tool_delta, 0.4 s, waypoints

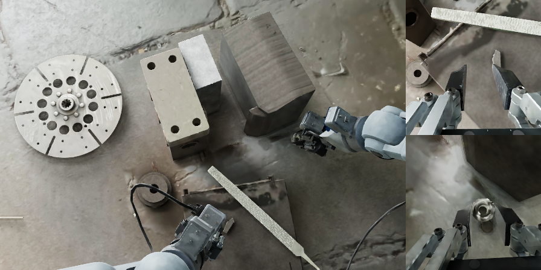R 235 1275 335, -45 87 19, 39 0 92, 28. L 21 1099 111, 28 87 42, 83 -1 -55, 31. Camera 1331, 0 97 26, 100 0 0

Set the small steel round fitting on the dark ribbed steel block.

R582500350500502500472 L461393498500500500501
